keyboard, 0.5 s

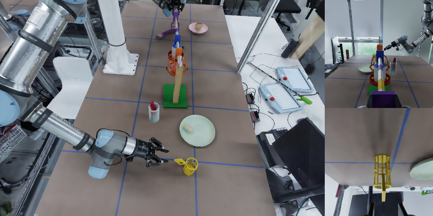R 30 801 274, 85 53 -6, 7 0 100, 45. L 113 637 1315, 0 28 -96, -100 0 0, 38. Camera 996, 1 82 57, 100 -2 0

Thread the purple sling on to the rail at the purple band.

L> s74 i2 x38
